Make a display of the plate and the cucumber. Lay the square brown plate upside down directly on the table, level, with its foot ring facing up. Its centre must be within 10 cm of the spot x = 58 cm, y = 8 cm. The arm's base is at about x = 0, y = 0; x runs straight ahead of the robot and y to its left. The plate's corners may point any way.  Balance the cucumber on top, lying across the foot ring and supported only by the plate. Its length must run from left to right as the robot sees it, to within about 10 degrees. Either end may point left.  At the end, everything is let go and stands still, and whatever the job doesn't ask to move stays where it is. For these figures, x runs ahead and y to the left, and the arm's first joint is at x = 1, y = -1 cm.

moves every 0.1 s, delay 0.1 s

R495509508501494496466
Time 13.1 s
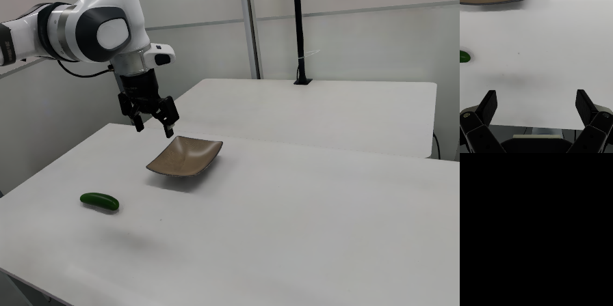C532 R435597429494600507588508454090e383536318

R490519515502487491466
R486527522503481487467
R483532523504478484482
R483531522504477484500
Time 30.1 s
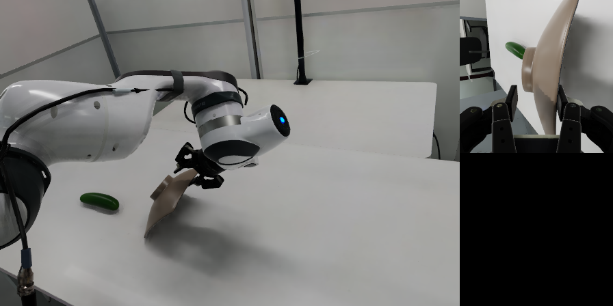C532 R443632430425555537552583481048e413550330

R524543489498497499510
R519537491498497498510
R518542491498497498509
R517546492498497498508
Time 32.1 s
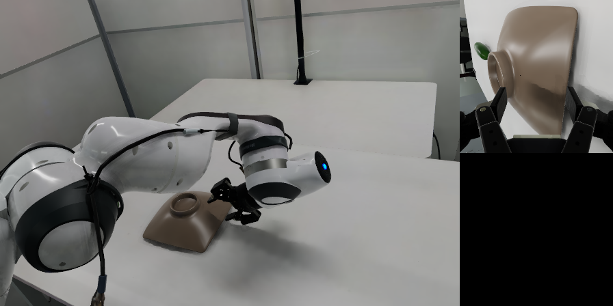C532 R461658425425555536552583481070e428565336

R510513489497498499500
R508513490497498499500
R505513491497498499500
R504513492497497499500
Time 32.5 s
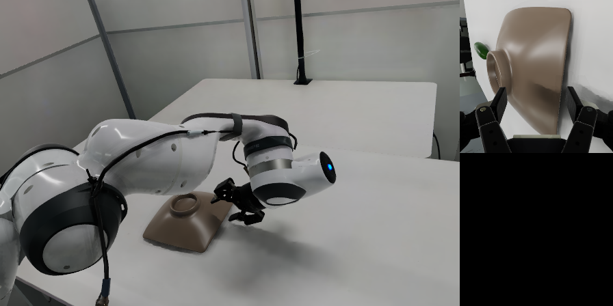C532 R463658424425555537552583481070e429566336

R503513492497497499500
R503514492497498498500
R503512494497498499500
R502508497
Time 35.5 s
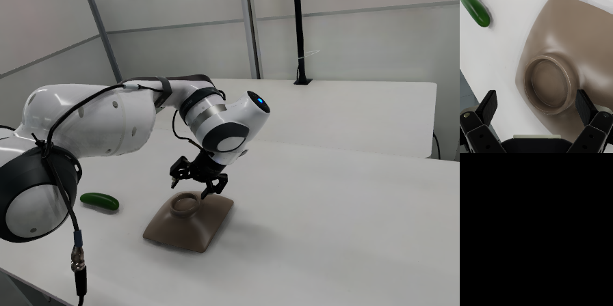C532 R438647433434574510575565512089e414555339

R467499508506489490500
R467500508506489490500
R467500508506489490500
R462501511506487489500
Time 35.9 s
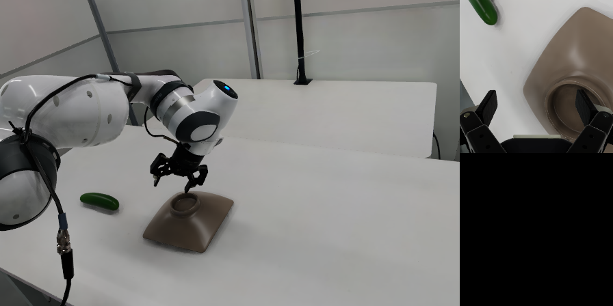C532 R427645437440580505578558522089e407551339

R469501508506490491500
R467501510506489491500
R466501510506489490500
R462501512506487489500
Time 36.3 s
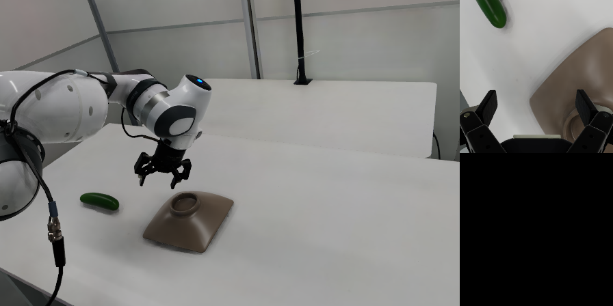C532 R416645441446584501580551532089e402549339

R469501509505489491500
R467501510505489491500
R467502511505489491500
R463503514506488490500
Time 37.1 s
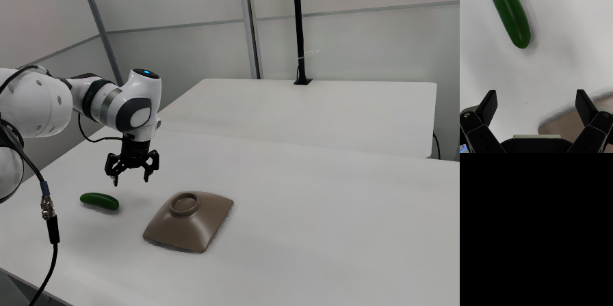C532 R396645449458591497577538551089e394547341

R470502512504491491500
R467503513504490491500
R466503515505489491500
R464503517505488490500
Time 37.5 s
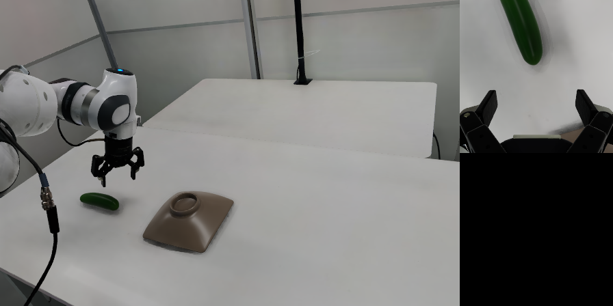C532 R386645452466594495574530560089e390547342

R459504520506486488500
R460505521506485488500
R465505521505487490500
R471506520505487491500
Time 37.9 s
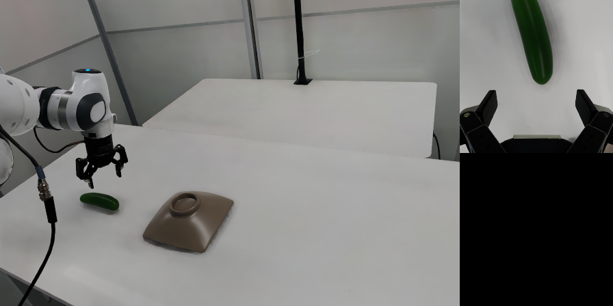C532 R373646456479598495566518573089e385547344

R477507519504488492500
R481508518504489493500
R483508517504491494500
R487507515503493495500
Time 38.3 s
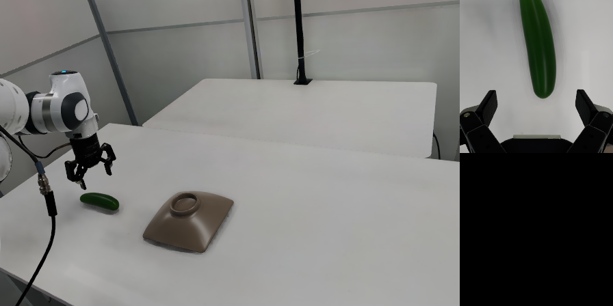C532 R366646459489599496558510581089e382547346

R489507514503493496500
R490507513503493495500
R489507513504492495500
R488508512504491495500
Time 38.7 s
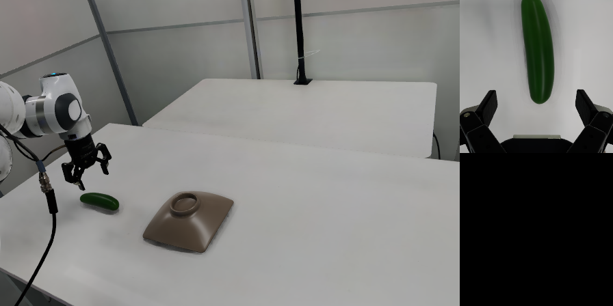C532 R364647460495600497553505584089e381548347

R488507512504491495500
R490507510503493497500
R493506508502495499500
R495505507502497500500
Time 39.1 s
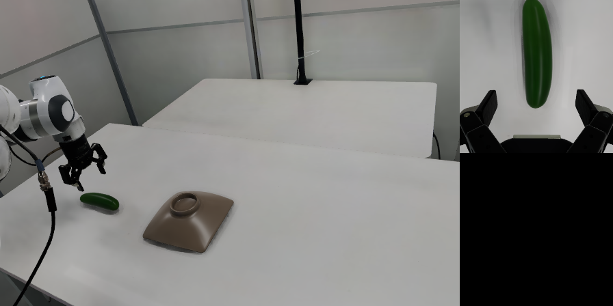C532 R361648461500600499548501588089e379549348

R497504507
R497504507
R497504507
R497504506
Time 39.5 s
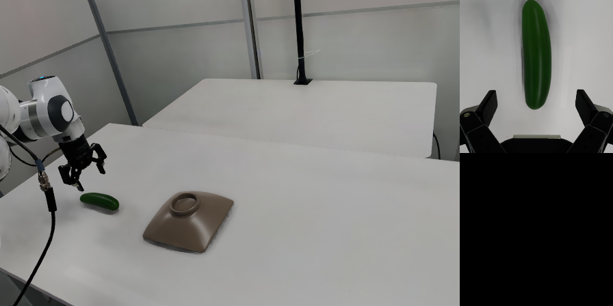C532 R361648462500600499547500588089e379549348

R498503504
R500502503
R501500502
R501499501
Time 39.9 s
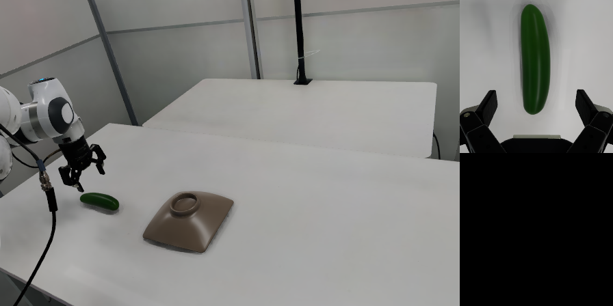C532 R360650463500600500546500589089e379549349

hold
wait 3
R500514498
R500526498
R499527498
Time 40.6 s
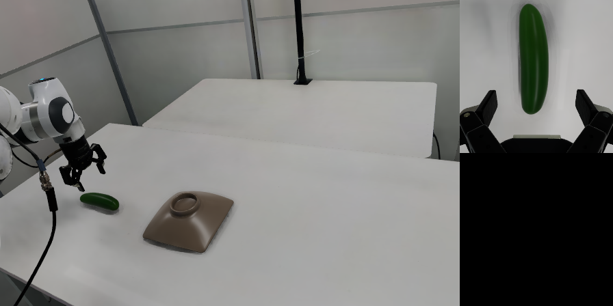C532 R360650464500600501546500589089e379550349

R500531497
R500528496
R501525496
R501517496
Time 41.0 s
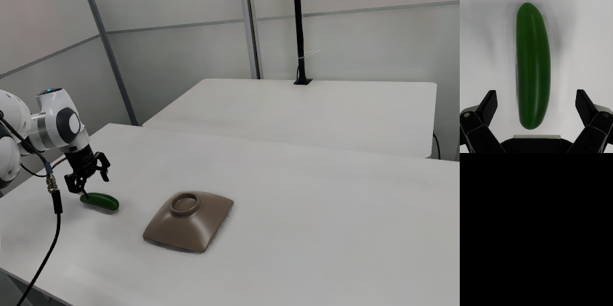C532 R360659464499600500545501589089e380552352

R501514496
R501512496
R501512496
R500513496
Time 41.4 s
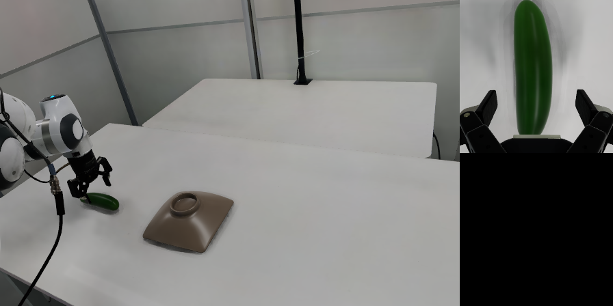C532 R360663464499600500545501589089e380553354

R500511496
R500510496
R501510496
R501510496
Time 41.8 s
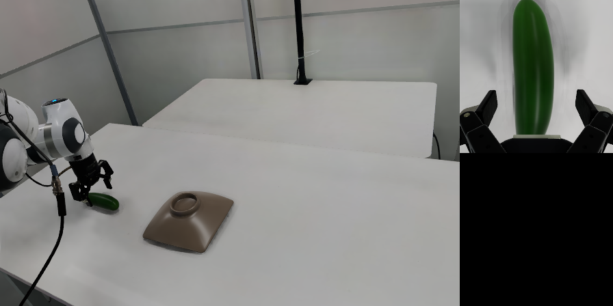C532 R360666464499600500544501590089e380554355

R501508496500502499460
R501505496500502499460
R501503496500502499460
R501501497501502499460
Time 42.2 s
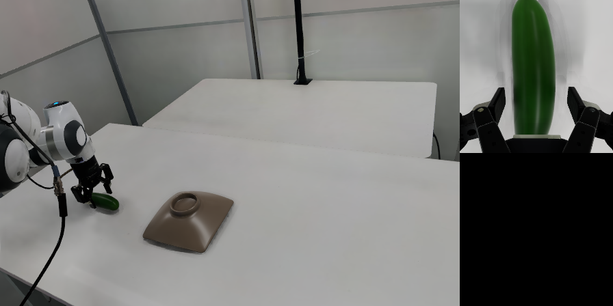C532 R360668464499600499544501590066e380554355

R500501497501502499460
R500501496501502499460
R500501496500502499460
R500500496500501499460
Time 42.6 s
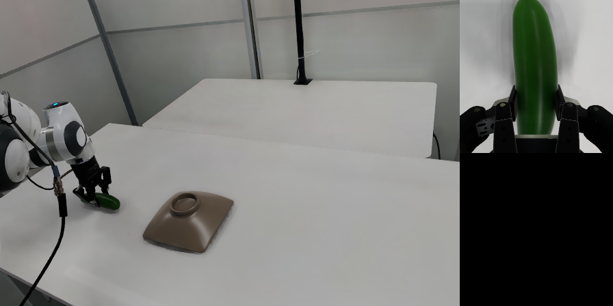C532 R360668464499600500545500589043e380554355

R500499496500501499460
R500499496
R500499496
R501499497
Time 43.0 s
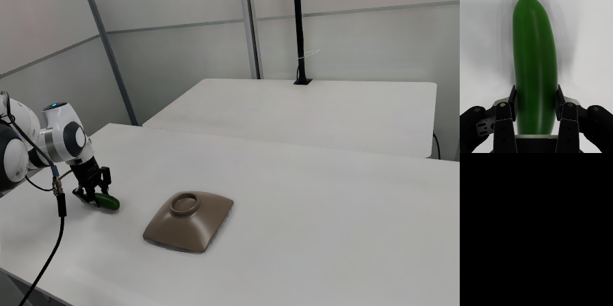C532 R360668463500600501546499589043e380554355

R501499498
hold
hold
hold
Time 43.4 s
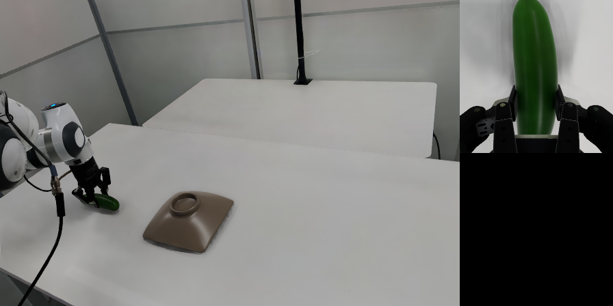C532 R360668463500600500546499589043e380553354

hold
R505485499
R509471497
R523457491
R534448485499501501490
R540452481
R541461478499501503490
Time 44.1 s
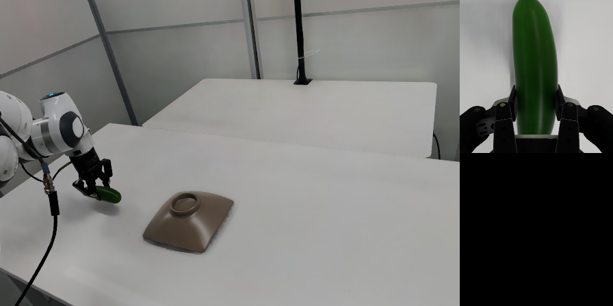C532 R367658462503600501548498588043e380550349

R539470477499500503490
R538477476499500503490
R537481477499499503490
R537482477499499503490
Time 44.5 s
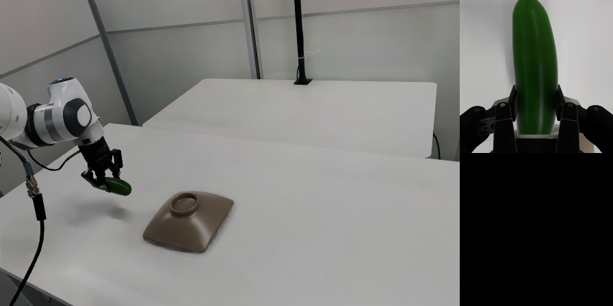C532 R381649456503600501551498586043e382545342

R538484478499499503490
R538484478499499504490
R538485478499499504490
R538487478499499504490
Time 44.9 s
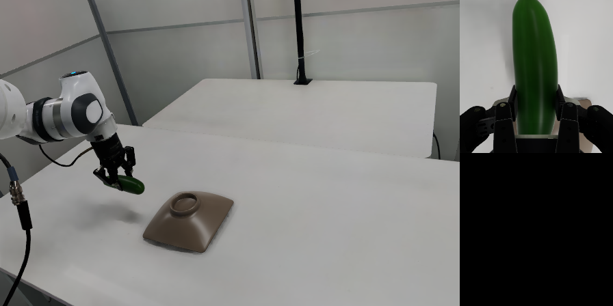C532 R394645451503600501552498585043e383542336

R539489479500499503490
R538490480500499503490
R538492480500499504490
R538493480500499504490
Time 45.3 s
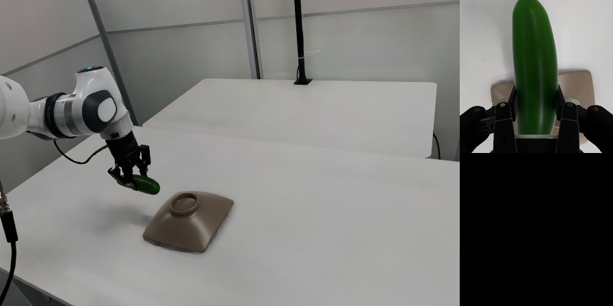C532 R408643445503600500554498584043e384540332

R538494481500499504490
R538496481500499504490
R537498482500500504490
R532499484500500503490
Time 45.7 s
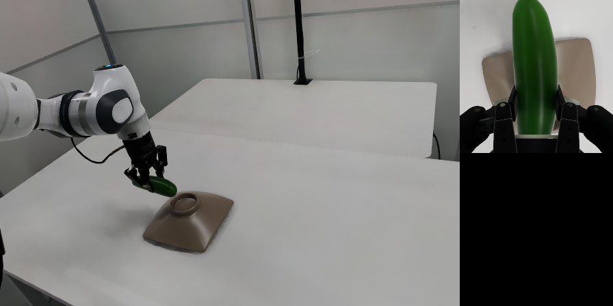C532 R422642439503600500556499583043e386540329

R529502486501500503490
R524504489501500503490
R521505492501499503490
R513504497502499503490
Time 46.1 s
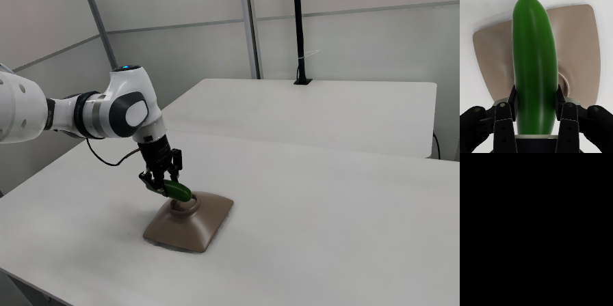C532 R432644433503600498559500581043e387539328

R509506501502498503490
R506509504503498503490
R505510505503497503490
R505511505503497503490
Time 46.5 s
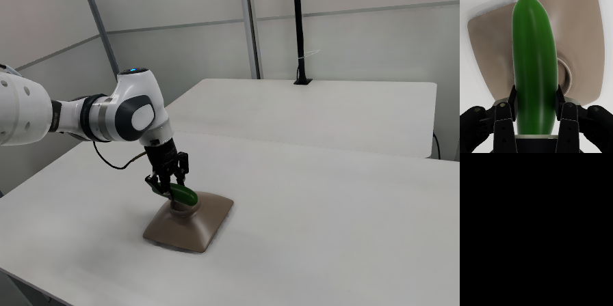C532 R436645430503600498560500580043e388540328

R504509506502497503490
R503510507502497503490
R502510509502497503490
R501512510502497503490
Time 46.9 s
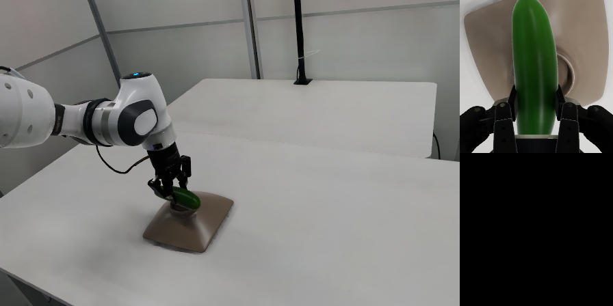C532 R437648429503600498560500580043e388540328

R501510510502497503490
R501507510502497503490
R501505509502497503490
R501503509503497503490
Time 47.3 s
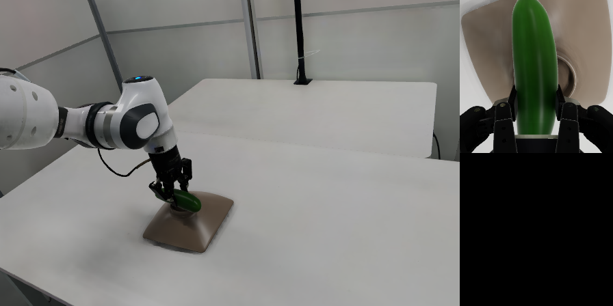C532 R437650429502600498560500580043e389540329

R501503509503497503490
R501503509502497503490
R501503508502498502490
R500502507
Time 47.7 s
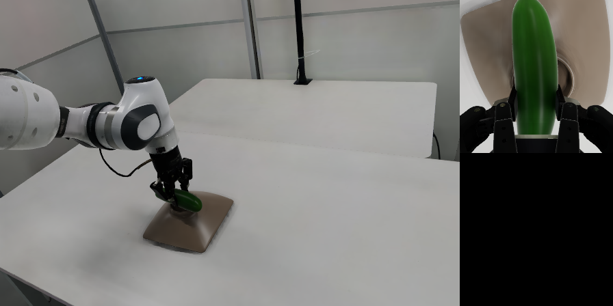C532 R437650430501600499559500581043e389540329

R500501507
R500501506
R499500505
R499501503
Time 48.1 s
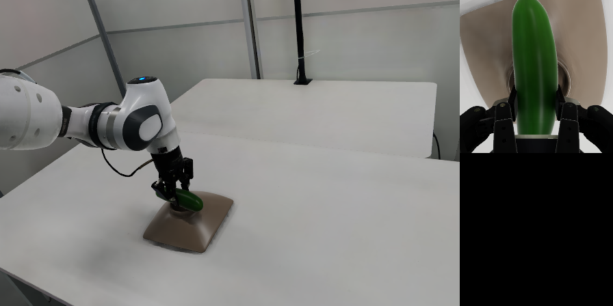C532 R437650431500600500558499582043e390540329

hold
hold
hold
hold
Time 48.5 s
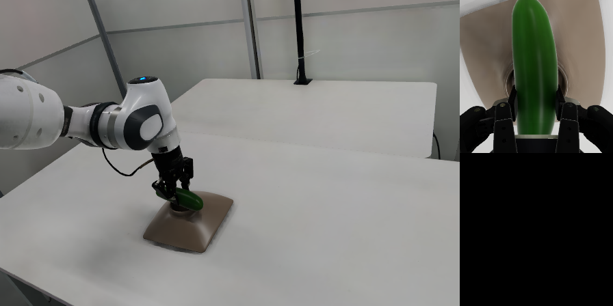C532 R437651432500600501558499582043e390541330

hold
R499499499499500500523
R500499499499501500523
R500499499499501500523
R500499499499501500518
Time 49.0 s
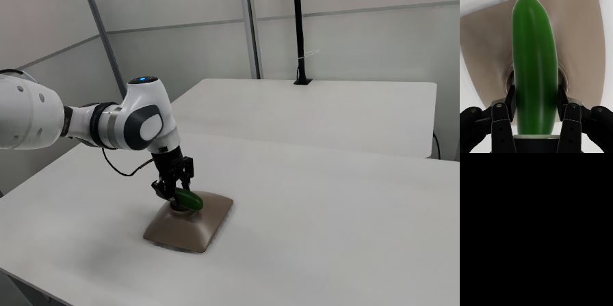C532 R437651432500600500558500582054e390541330

R500498499500501500506
R500497499
R500497498
R500498498
R500498498
R500498497
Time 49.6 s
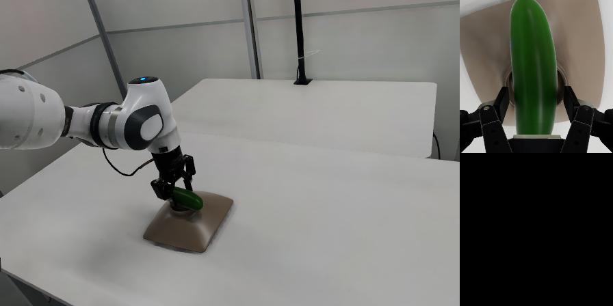C532 R437651432500600501558499581066e390541330

R500498497
R499499498
R499486498500500500523
R499473498500500500523
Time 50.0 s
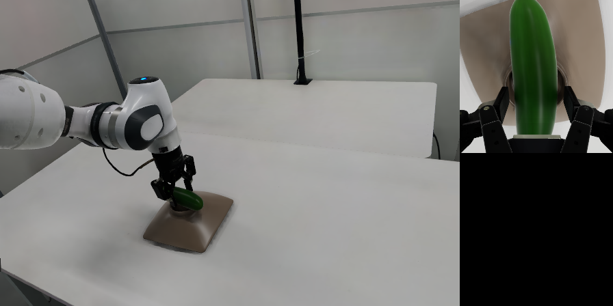C532 R437651432500600500558500581066e390541330

R499455499500500500523
R500441499500499500511
R500437499
R500437500
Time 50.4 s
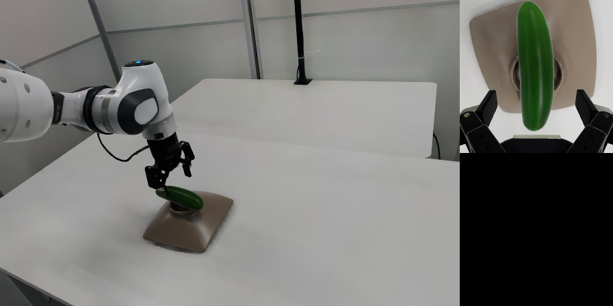C532 R437639432500600500559500581089e388539327

R500448500
R500458501
R500477501
R501490502
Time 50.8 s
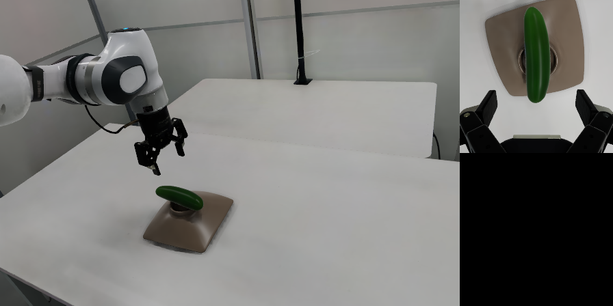C532 R437622431500600500559500580089e386538324

R501499502
R501503502
R501503502
R501503502
R501503502
R501503502
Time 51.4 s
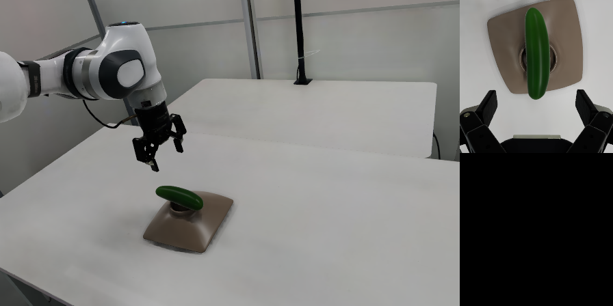C532 R437620431500600500559500581089e386538323

R501502502
R501501502
R502500502
R502499502
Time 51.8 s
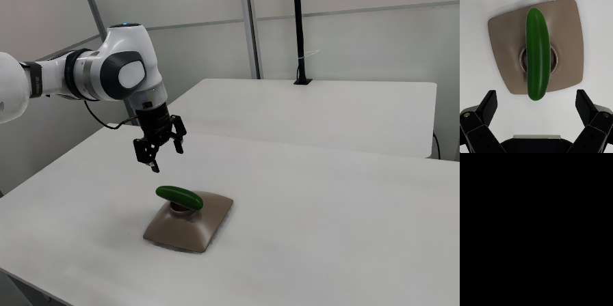C532 R437621431500600500558501582089e386538324

R501499502
hold
hold
hold
